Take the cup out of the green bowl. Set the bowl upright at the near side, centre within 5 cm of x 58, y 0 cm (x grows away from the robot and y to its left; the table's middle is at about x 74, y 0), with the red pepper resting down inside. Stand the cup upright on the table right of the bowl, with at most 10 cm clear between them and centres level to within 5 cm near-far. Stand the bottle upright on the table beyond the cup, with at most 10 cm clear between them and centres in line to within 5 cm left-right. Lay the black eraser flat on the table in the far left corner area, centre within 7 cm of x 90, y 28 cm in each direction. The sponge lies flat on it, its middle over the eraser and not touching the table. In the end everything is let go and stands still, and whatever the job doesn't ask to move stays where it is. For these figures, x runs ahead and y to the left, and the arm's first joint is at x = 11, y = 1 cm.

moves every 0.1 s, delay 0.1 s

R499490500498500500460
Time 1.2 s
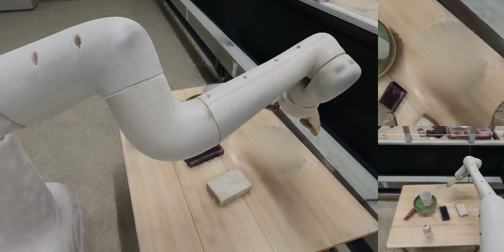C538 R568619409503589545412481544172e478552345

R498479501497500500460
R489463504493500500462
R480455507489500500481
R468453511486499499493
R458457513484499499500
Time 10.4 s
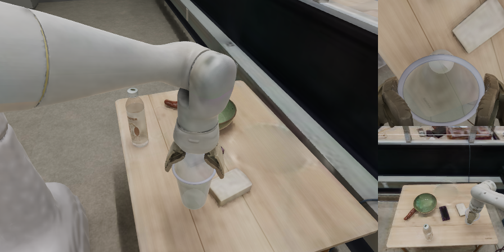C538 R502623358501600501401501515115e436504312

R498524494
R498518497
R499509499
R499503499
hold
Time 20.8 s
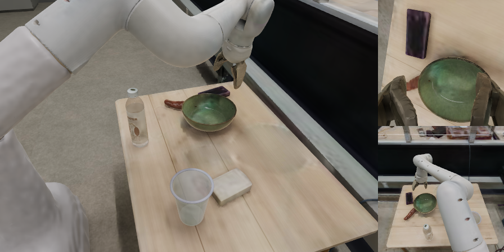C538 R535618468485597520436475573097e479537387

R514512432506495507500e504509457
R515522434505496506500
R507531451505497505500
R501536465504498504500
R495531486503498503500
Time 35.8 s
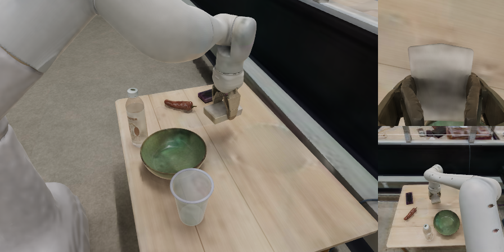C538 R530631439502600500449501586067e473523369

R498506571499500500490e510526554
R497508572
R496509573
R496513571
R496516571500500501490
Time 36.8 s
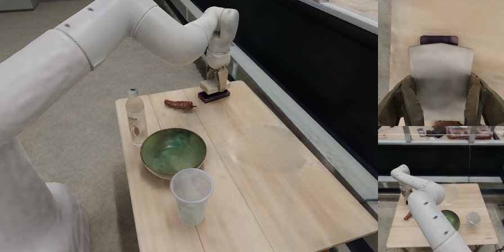C538 R529644499502600500450501586067e474553422

R500516501
R501508500
R501503500
hold
hold
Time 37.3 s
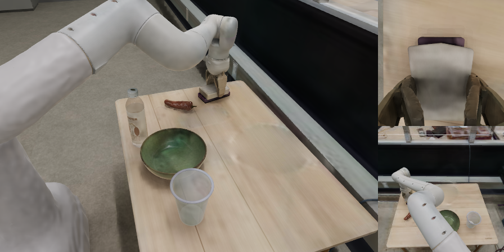C538 R529650500501600500450501586067e474557423

R501500501500500499540
R500500501500500500540
R499500500500500500533
R499500500500501500513
R500489500
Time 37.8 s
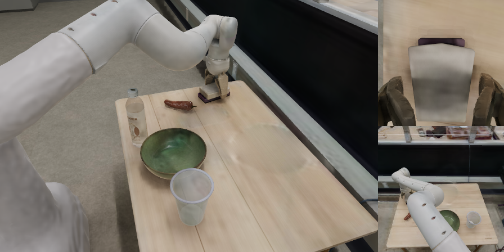C538 R529650500502600500450501586105e474556423

R500477500500499500500
R494467497500484500500
R489464493500470500500
R484470489501467500500
R480478486501466500500
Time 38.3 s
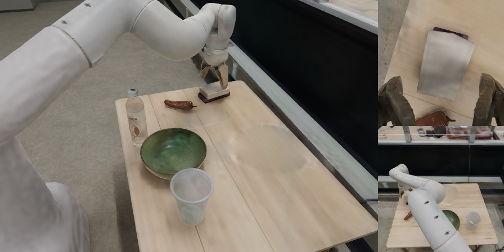C538 R526640499502600500431502572106e473549421

R478485485500466500500
R479488486500466500500e498473480
R478492486500465501500
R479493486500466500500
R479495486501466500500
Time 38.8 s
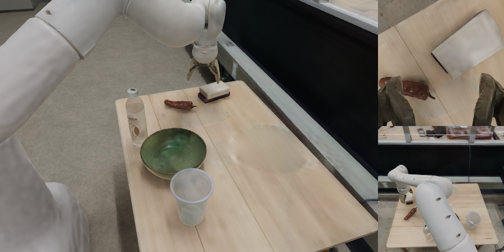C538 R513634491501600501400501507106e473535409

R479496486501466500500
R479498485500466500500
R478499486500466500500
R477502486500466501500
R477504485500466501500
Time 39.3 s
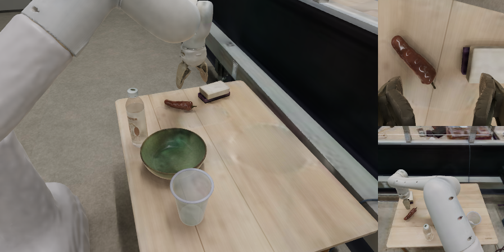C538 R501634484500600501417501444106e473529401

R478512486501466500500
R479519487501465500500
R487523491500475500500
R494524496500485500500
R497515498500492501500
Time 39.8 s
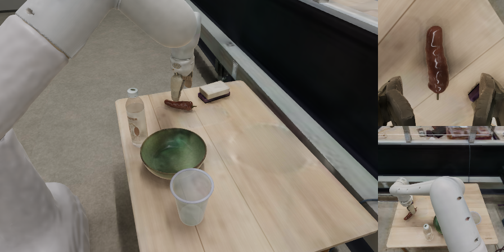C538 R492642477500600502460502408106e473528396

R498505498
hold
hold
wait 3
R499508500500500500478
R500517501500501500478
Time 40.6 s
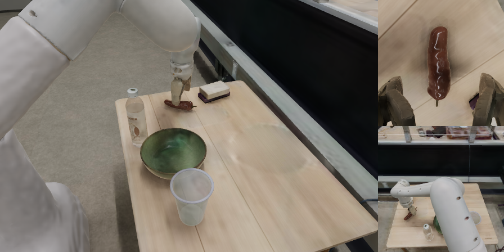C538 R491645477499600502464501407102e474530396

R500521501499501500489
R500521500
R500516501
R500512500
R501506501
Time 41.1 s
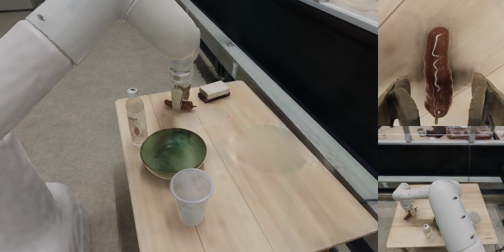C538 R491653477498600501464500407086e476535399

R501503500
hold
hold
R501501500500500499460
R501500500500500499460
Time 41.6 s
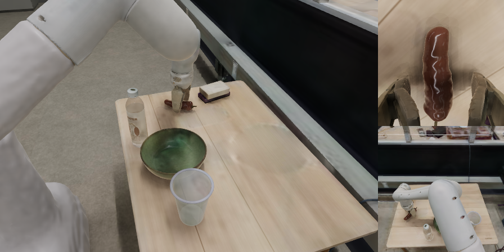C538 R491654477498600501464500407086e476535399

R500500500500500500460
R500500500500500500460
R500500500500500500460
R500500500500500500467
R500492500500500500467
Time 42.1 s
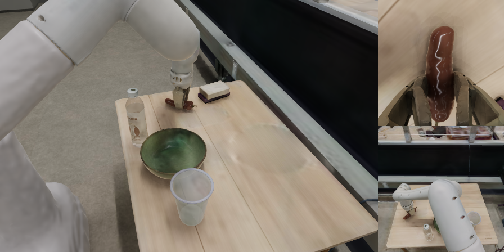C538 R491654477499600501464501407033e476535399

R500484500500500500467
R500472500
R500464500
R501468501
R501476501
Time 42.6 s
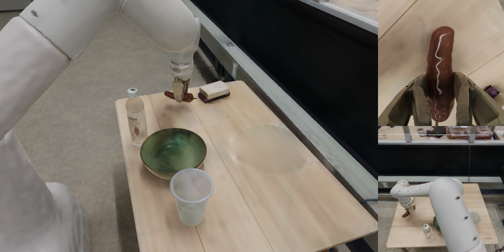C538 R491644477499600501463501407033e474530397

R500487500
R500494500
hold
hold
hold
hold
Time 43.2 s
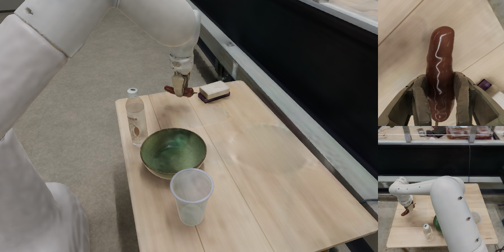C538 R491639477499600501463501407033e473527395

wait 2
R504495490
R509490480
R516483461
R518478448
R517478437
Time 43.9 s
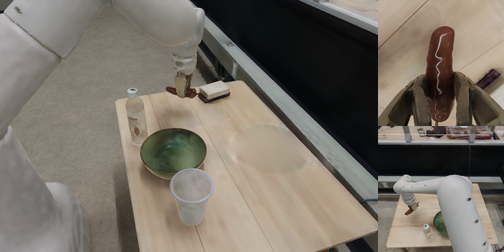C538 R495634467498600501465501406033e472523386

R513481433
R506488431
R500493430
R492500429
R487505430
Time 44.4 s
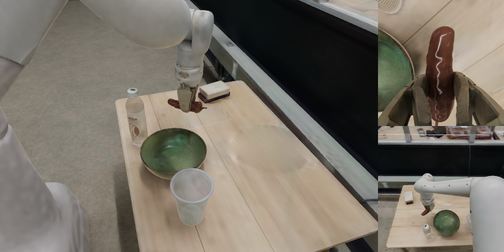C538 R497628433499600501464501407033e466513359

R484513432e479493447
R483518434e479497450
R485528446
R489535457
R493535478
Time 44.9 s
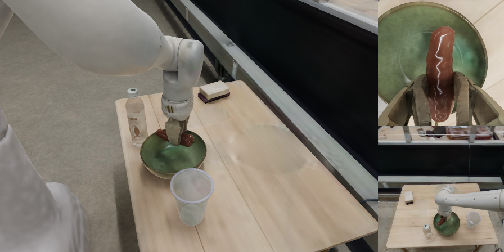C538 R490638403499600502464501407033e457511337

R497533490
R499525499
R499518500
R500509501
R500504500
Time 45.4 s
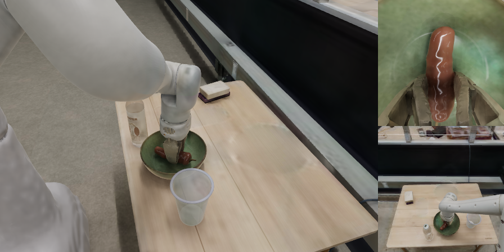C538 R489649398499600501464501407033e461516335

hold
hold
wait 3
R500500500500500500540
R500500500500500500540
R500500500500500500540
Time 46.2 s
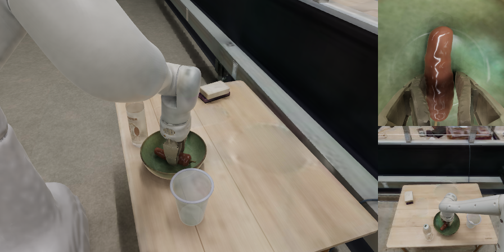C538 R489650398499600501464501407050e461516336

R500500500500500500540
R500490500500500500525
R500479500500500500511
R498461503
R495449505
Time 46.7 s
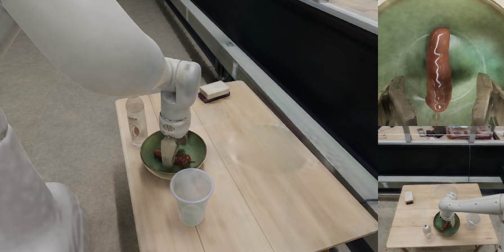C538 R488647398498600501464501407099e460515335

R488443513
R480443519
R473445525
R470448527
R468451529
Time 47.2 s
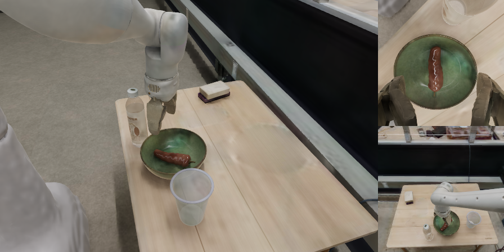C538 R478618407498600501463501407099e446500335

R467452530
R467458530
R468464529
R473480524
R478493520
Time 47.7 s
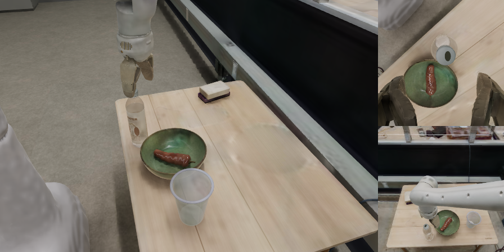C538 R462599420499600501463501407099e437491339

R486508511
R493516506e512509504
R497512502e509508501
R498504500
hold
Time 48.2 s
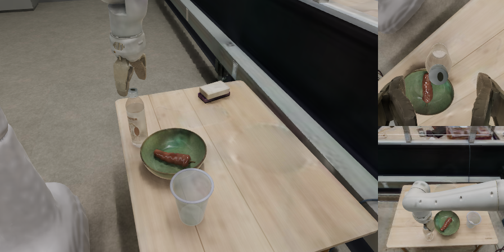C538 R457602425499600501464501407099e440492342

hold
R500508500
R500517500
R499527499
R499533499
R498528499
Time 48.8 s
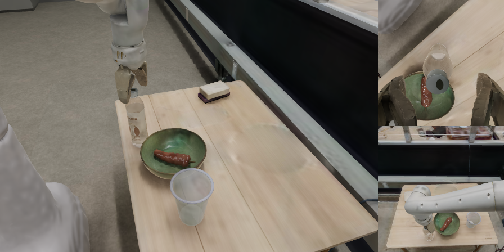C538 R457610425499600502463502407099e443494343

R498522499
R500515499
R500512499
R500506500
R499502500
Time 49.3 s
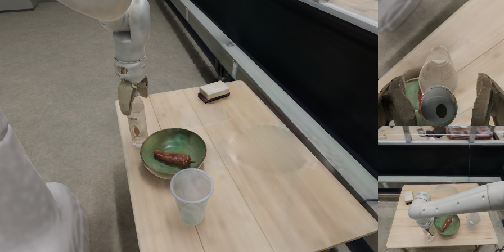C538 R457619424499600502464501407099e448498345

hold
hold
R500500500500500500460
R500500500500500500460
R500500500500500500460
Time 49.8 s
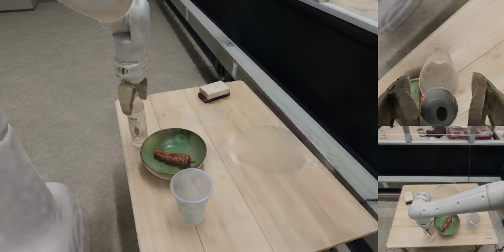C538 R457619424499600501464501407076e449498346

R500499500500500500460
R500499500500500500460
R500499500500500500460
R500487500500500500460
R500475500
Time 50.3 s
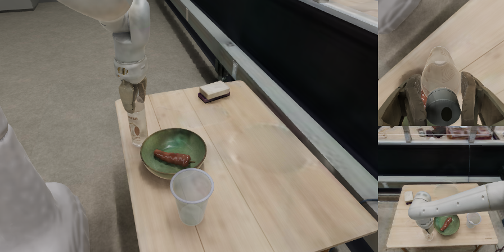C538 R457618424499600501464501407055e448498345

R502470501
R501470501
R501482500
R501494500
hold
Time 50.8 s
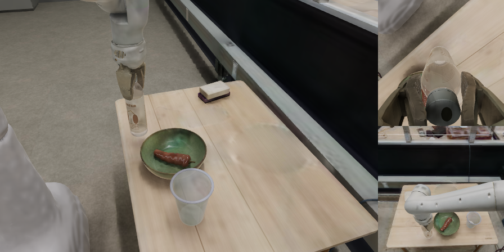C538 R457607425499600502463501407055e442493343

hold
R500488499
R501477498
R509464494
R515457488
R527460479
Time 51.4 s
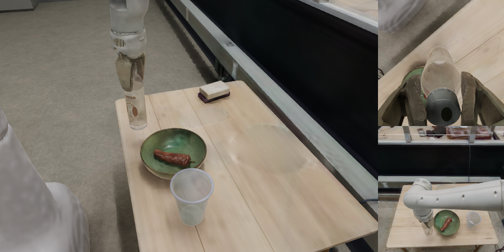C538 R459597423498600501465500407055e438491340

R536467471
R544479463
R548487459
R550496455
R551501455
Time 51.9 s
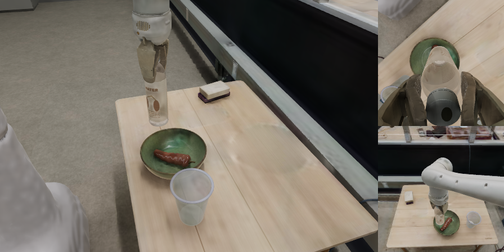C538 R479584407499600502465501406055e432489332

R550506455
R550508456
R549512456
R549516456
R547522457
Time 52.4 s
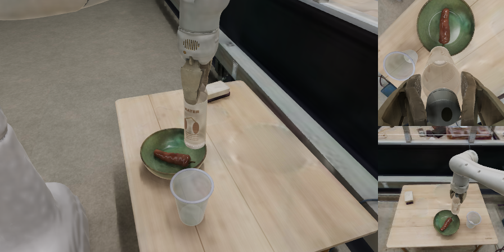C538 R505587386499600502465501406055e438496326

R546526459
R542534462
R540541464
R531546472
R523547479e521523501
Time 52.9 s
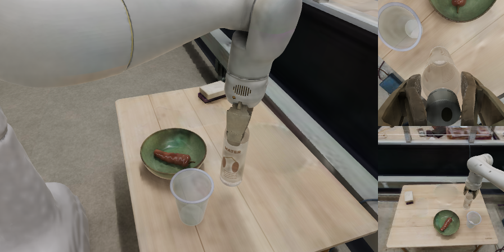C538 R527602367499600502464501407055e449508324

R512539489e515516502
R504531496
R501521500
R500515499
R500508499
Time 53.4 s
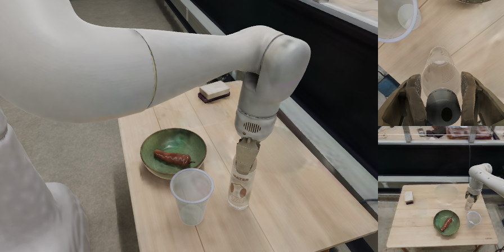C538 R532617363499600502464501407055e455515324

R500503499
hold
hold
R500501499500500500540
R500501499500500500540
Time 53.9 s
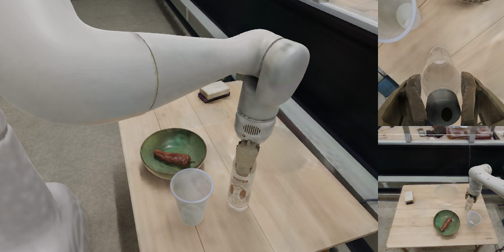C538 R532619363499600502464501407058e456516324

R500500500500500500539
R500500500500500500519
R500489500500500500505
R500478499
R501458500
